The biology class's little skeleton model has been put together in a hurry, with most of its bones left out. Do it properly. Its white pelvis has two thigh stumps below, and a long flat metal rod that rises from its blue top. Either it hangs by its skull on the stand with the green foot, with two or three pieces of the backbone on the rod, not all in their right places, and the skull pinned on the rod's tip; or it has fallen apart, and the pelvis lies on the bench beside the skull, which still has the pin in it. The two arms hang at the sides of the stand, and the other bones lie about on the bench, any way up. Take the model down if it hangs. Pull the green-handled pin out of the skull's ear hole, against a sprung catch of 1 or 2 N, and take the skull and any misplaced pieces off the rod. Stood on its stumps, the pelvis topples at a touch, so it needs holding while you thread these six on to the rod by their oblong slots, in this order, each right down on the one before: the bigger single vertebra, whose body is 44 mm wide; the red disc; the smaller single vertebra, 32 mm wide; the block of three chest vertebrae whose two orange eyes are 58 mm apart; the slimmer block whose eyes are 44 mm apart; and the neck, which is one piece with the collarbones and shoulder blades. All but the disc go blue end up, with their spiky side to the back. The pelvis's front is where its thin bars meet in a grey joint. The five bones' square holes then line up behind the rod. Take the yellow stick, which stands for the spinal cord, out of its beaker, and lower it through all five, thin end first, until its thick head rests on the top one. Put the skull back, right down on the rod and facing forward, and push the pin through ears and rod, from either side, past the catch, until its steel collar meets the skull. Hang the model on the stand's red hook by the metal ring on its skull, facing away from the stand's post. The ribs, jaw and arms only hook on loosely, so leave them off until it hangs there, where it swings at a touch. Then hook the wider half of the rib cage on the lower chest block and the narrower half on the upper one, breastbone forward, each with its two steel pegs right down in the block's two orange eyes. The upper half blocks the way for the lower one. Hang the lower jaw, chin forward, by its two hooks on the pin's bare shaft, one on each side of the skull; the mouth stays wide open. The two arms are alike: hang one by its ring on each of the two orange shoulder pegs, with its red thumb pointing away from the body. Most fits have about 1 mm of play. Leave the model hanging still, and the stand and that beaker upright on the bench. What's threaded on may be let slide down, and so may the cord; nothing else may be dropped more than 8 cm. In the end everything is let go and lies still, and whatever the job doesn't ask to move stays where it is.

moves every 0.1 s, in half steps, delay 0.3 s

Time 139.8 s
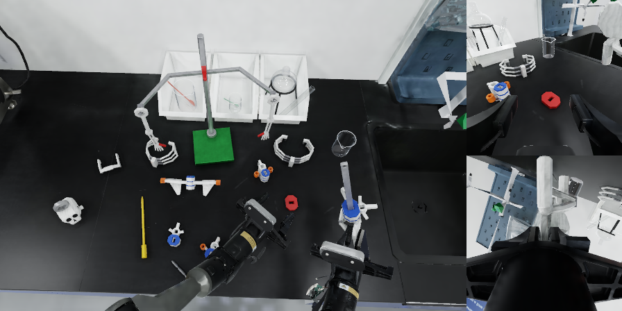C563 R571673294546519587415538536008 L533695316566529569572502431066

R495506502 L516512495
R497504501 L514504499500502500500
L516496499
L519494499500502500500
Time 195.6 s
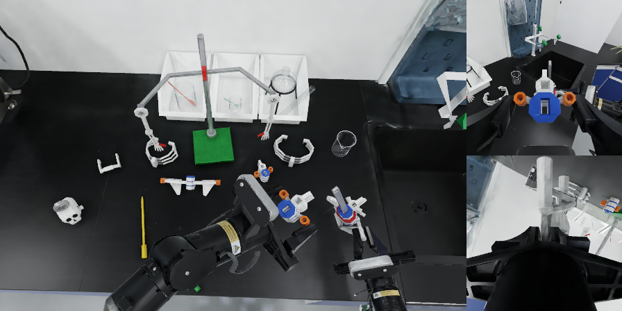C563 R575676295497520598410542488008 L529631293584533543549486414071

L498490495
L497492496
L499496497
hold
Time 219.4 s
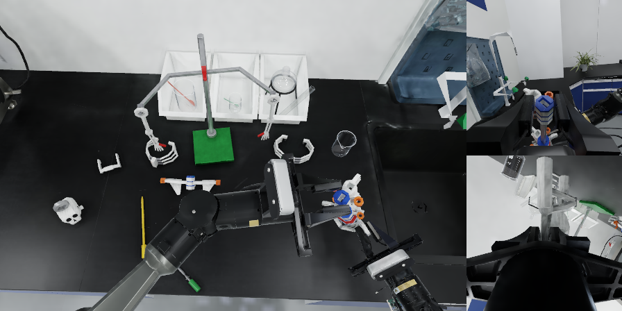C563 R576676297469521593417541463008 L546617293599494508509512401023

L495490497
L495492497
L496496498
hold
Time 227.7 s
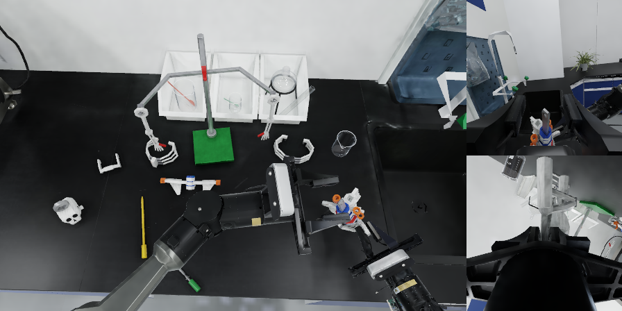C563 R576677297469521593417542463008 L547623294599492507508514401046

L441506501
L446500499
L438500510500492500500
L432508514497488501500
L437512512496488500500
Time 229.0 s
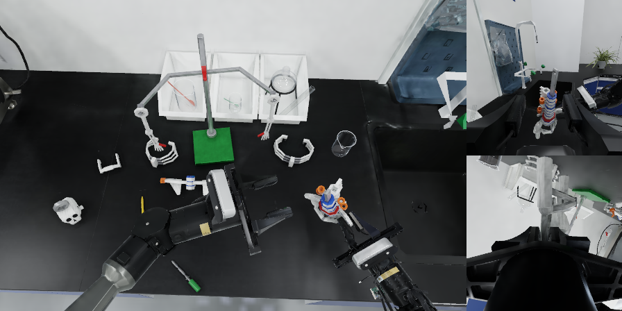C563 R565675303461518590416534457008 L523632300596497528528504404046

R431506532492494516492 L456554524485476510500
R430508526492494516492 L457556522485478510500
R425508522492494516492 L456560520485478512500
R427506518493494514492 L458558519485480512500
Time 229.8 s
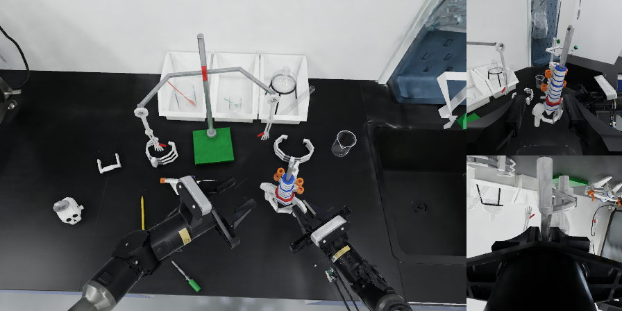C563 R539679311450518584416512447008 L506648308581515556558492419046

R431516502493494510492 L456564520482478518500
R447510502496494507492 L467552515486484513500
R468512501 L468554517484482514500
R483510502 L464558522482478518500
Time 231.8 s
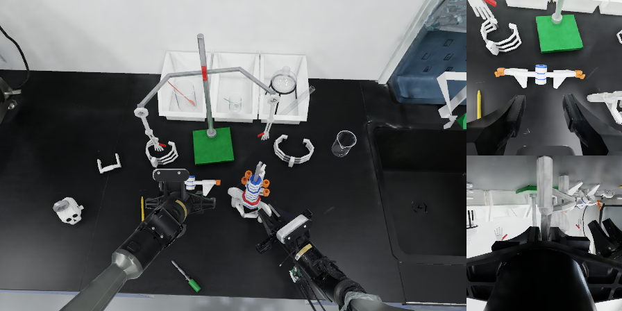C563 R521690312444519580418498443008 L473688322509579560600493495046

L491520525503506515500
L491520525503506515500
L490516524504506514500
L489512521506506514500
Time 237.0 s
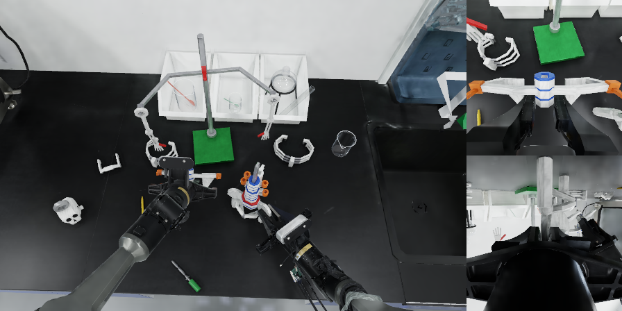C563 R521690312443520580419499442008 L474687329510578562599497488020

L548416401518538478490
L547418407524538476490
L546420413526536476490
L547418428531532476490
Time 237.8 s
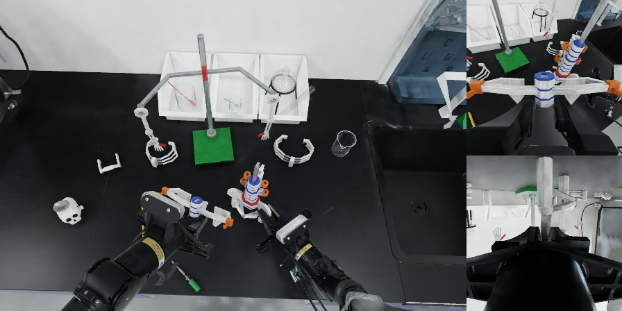C563 R521690312443520580419499442008 L483654298549558566585486449021

L560400518541510474490
L567396544544500473490
L571394567544494473490
L571422580534486479490
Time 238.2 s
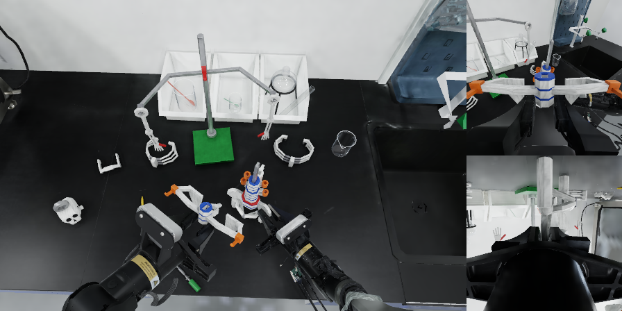C563 R521690312443520580419499442008 L490639292563537568576489436021

L566448585526484484490
L561462582523480487490
L540480562514482491490
L537504563509478496490
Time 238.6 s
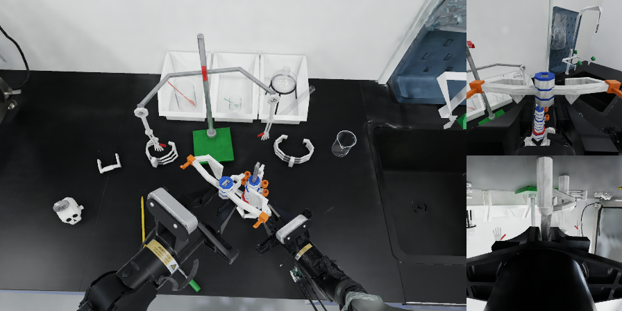C563 R521690312443520580419499442008 L501622300566512574575496433021

L538518565507476499490
L542526567506476501490
L532526551502482501490
L523532533500488500490
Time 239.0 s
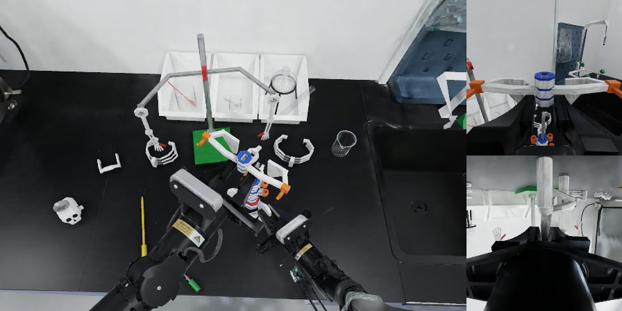C563 R521690312443520580419499442008 L507618308562502579579499438021

L518534521499492502490
L517536516
L516536513498496504490
L513530509
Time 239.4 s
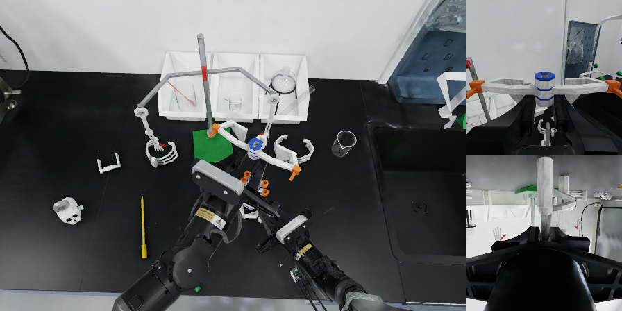C563 R521690312443520580419499442008 L512622317553500585585501447021

L512530507
L511532506
L509532505
L509534505
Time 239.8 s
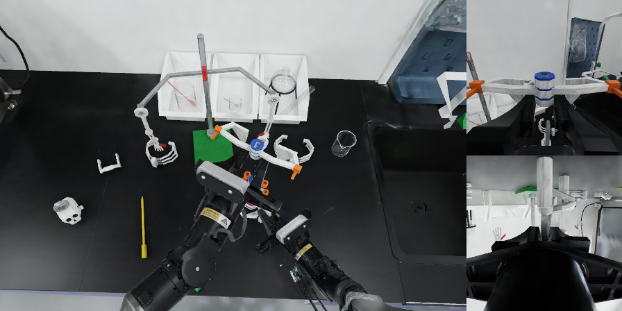C563 R521690312443520580419499442008 L513625318551501586586500449021

L509530505
L509522505
L507516504
L506514505
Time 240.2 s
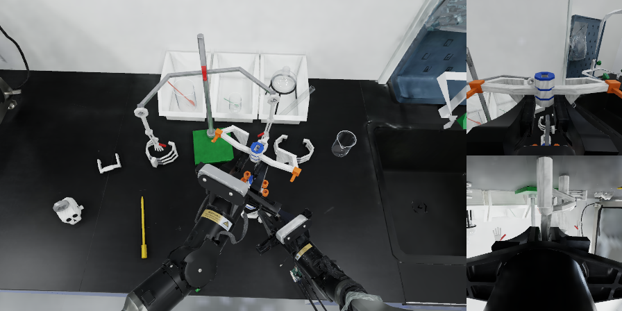C563 R521690312443520580419499442008 L513628318551502586586500449021

L506514505
L507512504
L505510503
L504506502
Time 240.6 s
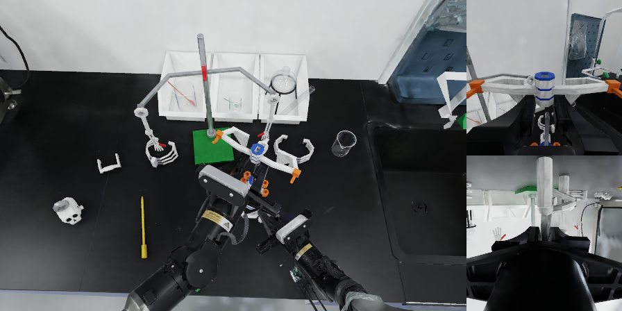C563 R521690312443520580419499442008 L513629318551502586586500449021

hold
hold
hold
hold
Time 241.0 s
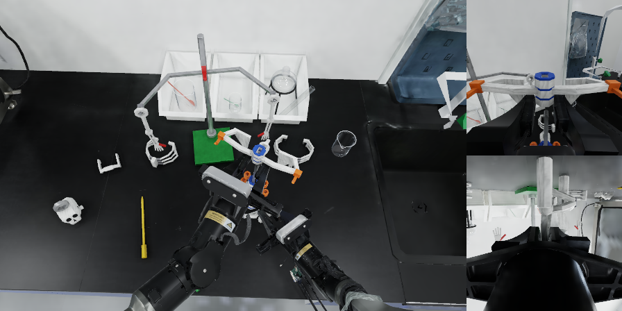C563 R521690312443520580419499442008 L514631318551502586586501449021

L501502498502498501490
L503506499504498500490
L503510499
L503512499
L500510500
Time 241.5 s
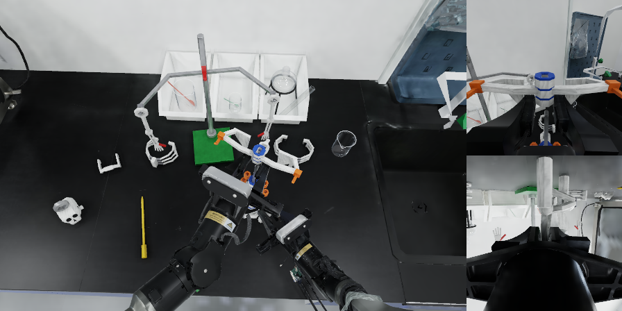C563 R521690312443520580419499442008 L514631318550502586586502450021

L500508500
L497504501
L497504501
hold
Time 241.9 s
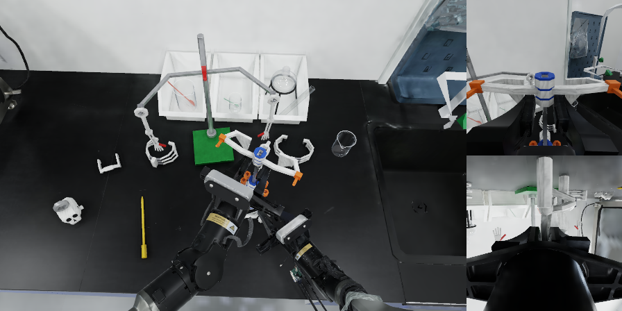C563 R521690312443520580419499442008 L515632318550501587586503450021

hold
hold
hold
L498500504
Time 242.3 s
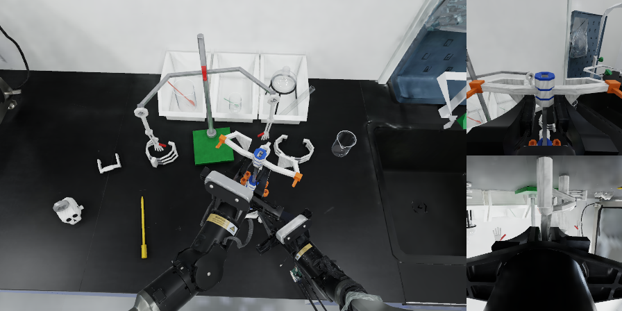C563 R521690312443520580419499442008 L515633318550501586586503450021

L498500504498498499490
L498504504
L497506501497496501490
L498506499
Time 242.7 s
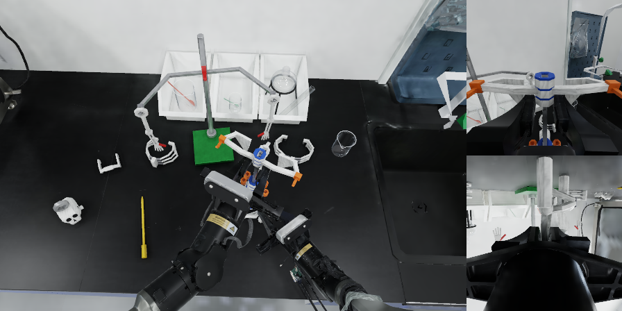C563 R521690312443520580419499442008 L515633318550501587587503450021

L501510498500498500490
L503514499
L503518499
L503518499
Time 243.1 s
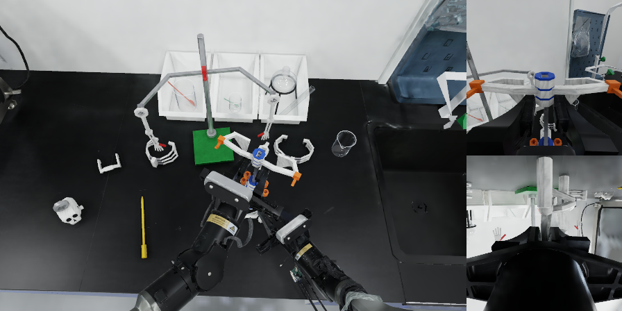C563 R521690312443520580419499442008 L514634318549501587587502451021

L503516499
L502514501
L502514501
L500508500
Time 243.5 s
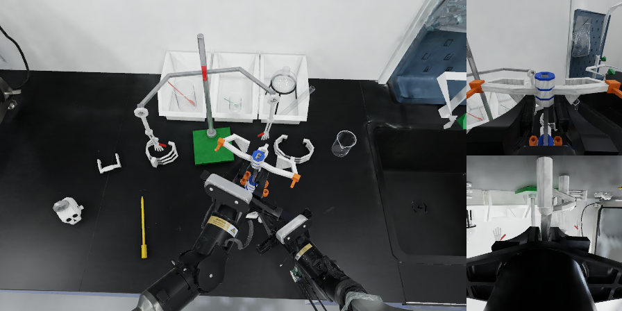C563 R521690312443520580419499442008 L514636318548501587587502452021

L499504502
hold
hold
hold
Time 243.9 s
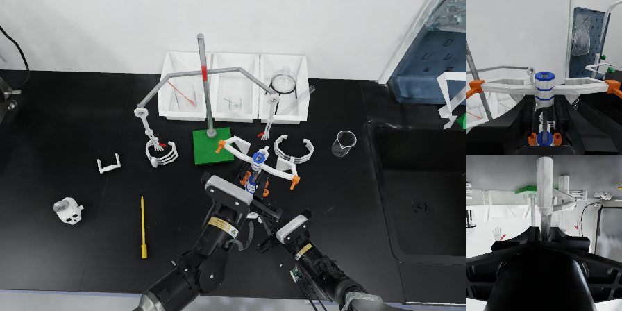C563 R521690312443520580419499442008 L514637318549501587587502451021

L500506500
L501512503
L501514503
L502518501
L500520500
L500514500
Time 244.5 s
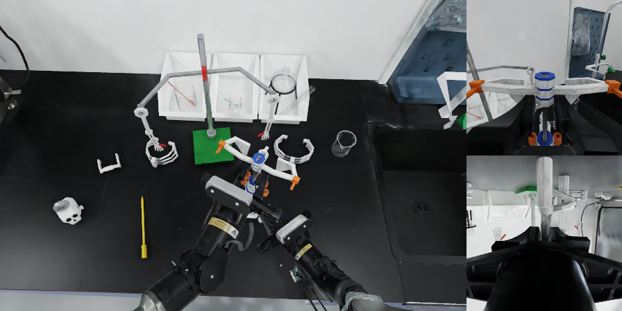C563 R521690312443520580419499442008 L515638318549501587587503451021

L500506500
hold
hold
hold
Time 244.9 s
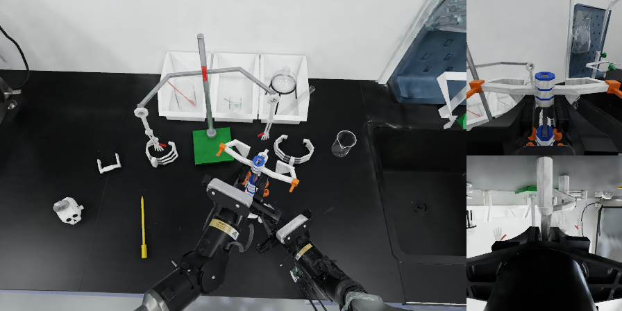C563 R521690312443520580418499442008 L515641318549502587587503451021

L498498499501500498525
L498498499501500498525
L500500500500500500519
hold
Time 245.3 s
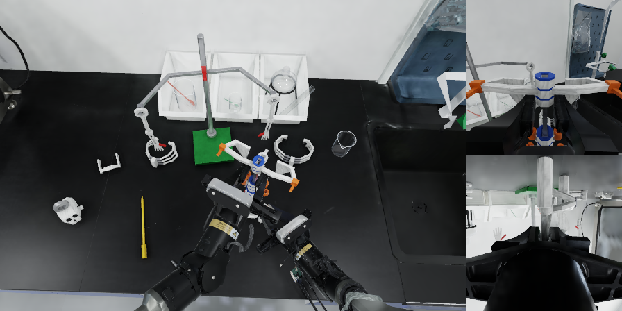C563 R521690312443520580418499442008 L515641318549502587587503451023

hold
hold
hold
hold
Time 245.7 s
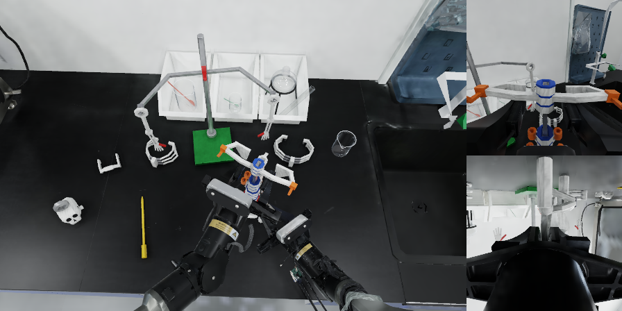C563 R521690312443520580418499442008 L515641318549501587587502451044

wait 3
L487500477
L473500452
L459516440495498497500
L448522439491494495500
L460516461494494495500
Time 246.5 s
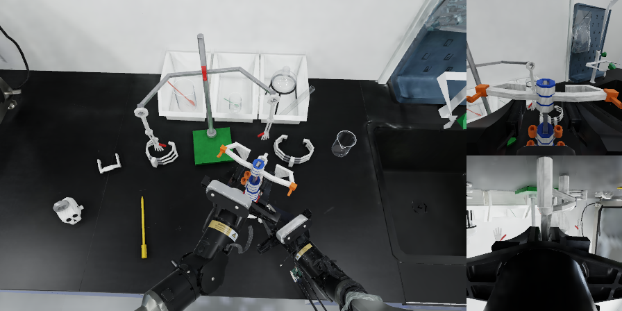C563 R521690312443520580418499442008 L514642317549503587587503451044

L459534474488492496500
L457550479484490496500
L452564479480488496500
L448568479479486498494
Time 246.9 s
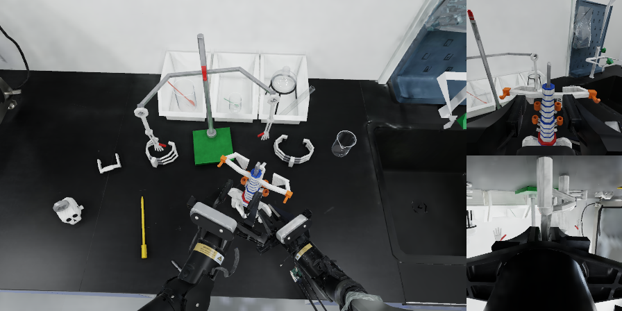C563 R521690312443520580418499442008 L507645308547506588588501453044

L446570478479484498494
L446570478480484499500
L446570478479484500500
L443572479479484500500
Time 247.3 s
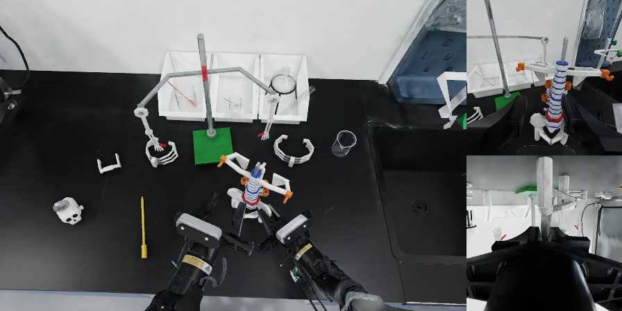C563 R521690312443520580418499442008 L499654305541514590591496459041

L446572478479484500500
L444572477480484503500
L442574476480484503500
L442572476480484503500
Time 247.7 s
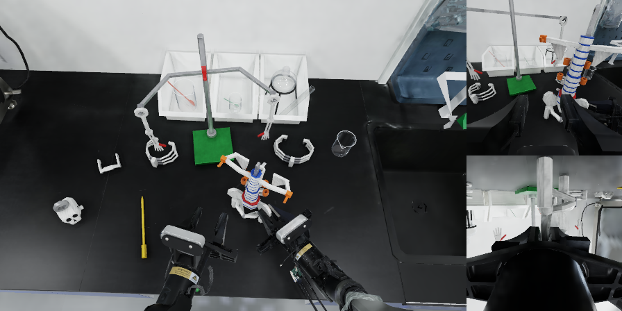C563 R521690312443520580418499442008 L490663302533523591594492468039

L439572475482484504495
L436572475481484506495
L434572474481482506500
L433572474481482506500
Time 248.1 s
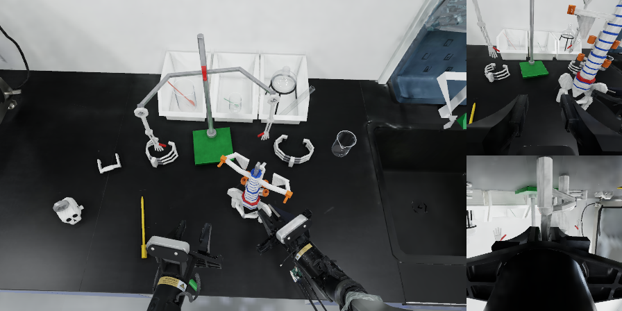C563 R521690312443520580418499442008 L479673298523533591597490479038

L429572472480480508500
L429572472480480508500
L427570471482480509500
L425570470481480510500
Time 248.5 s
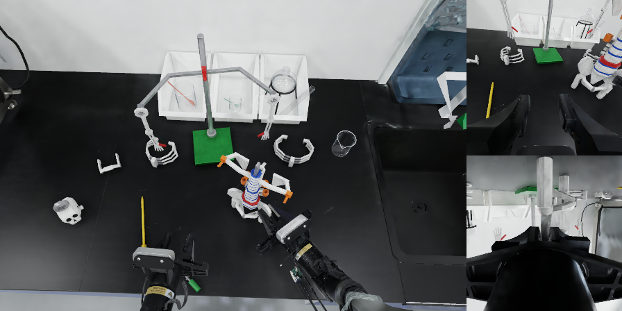C563 R521690312443520580418499442008 L469682293514541590599490489035

L425568470482480509500
L448552479485486508500
L452548479487488507500
L454546480486488509500
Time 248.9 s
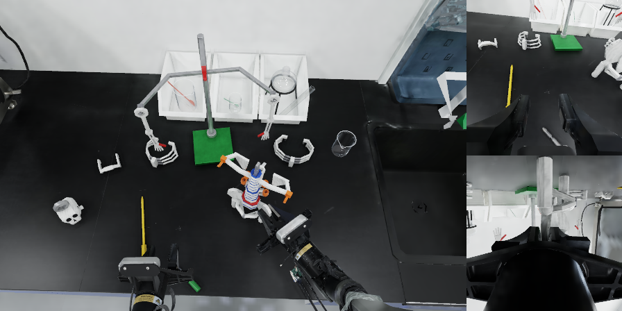C563 R521690312443520580418499442008 L459690289504549587600492500035

L452548479486488509500
L456546481488488510500
L462542482489490508500
L466538487489492508500
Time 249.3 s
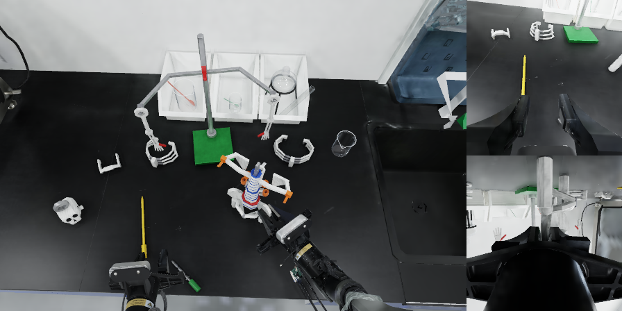C563 R521690312443520580418499442008 L452694286498553585600494506035

L470540489489492508500
L472540490489492508500
L472542490489494508500
L472544490488494510500
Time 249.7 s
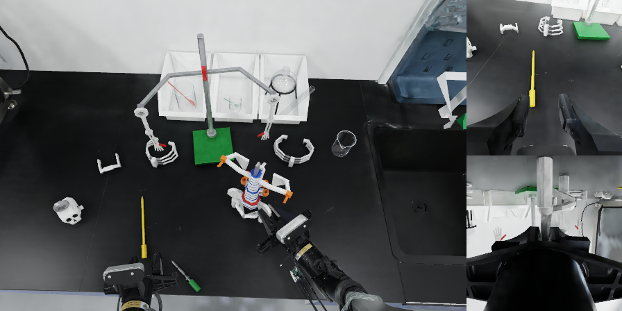C563 R521690312443520580418499442008 L448696285494555584599495511035

L474542489488496510500
L482538491490498511500
L485534490490500511500
L487532491491500509500
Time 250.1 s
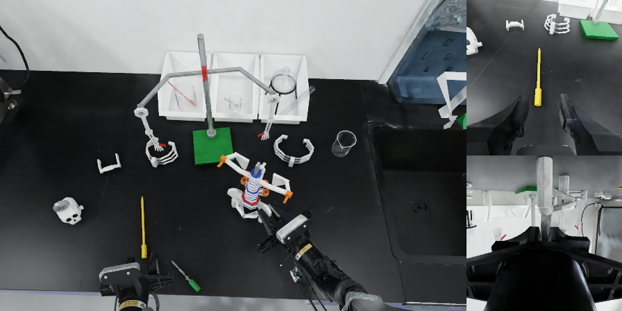C563 R521690312443520580418499442008 L446698285491556583599495515035

L487530491491500509500
L489530490491500509500
L489530490491500509500
L491526491494500508500
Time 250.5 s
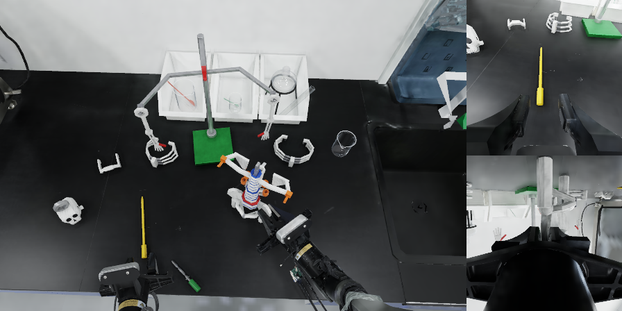C563 R521690312443520580418499442008 L445699285490556582599495515035

L494516495495500504500
L496508498
hold
hold
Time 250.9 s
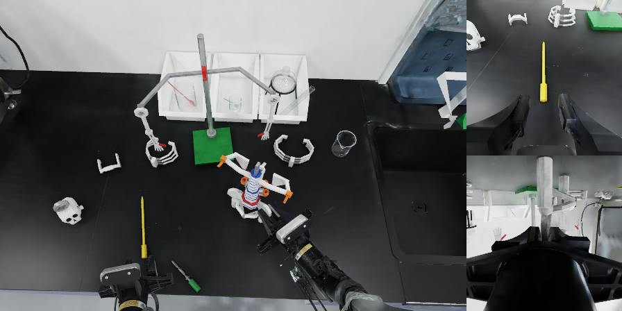C563 R521690312443520580418499442008 L444702284488558580599499516035

L498514512
L496526525
L498528530
L501520523
L504512522
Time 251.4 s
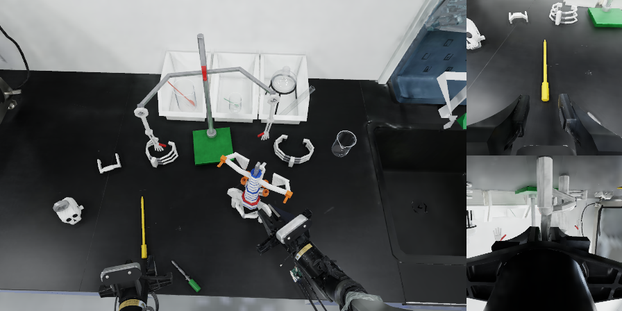C563 R521690312443520580418499442008 L443704284487559580599500516035

L503506524
L503502524
L503502524
L504500522
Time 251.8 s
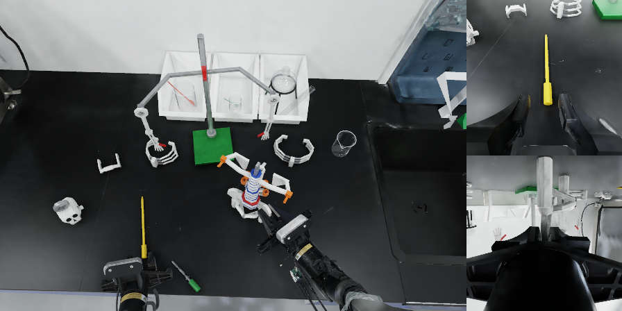C563 R521690312443520580418499442008 L442709287487560579599502515035

L504500522
L501500523
L501498516
L500498509
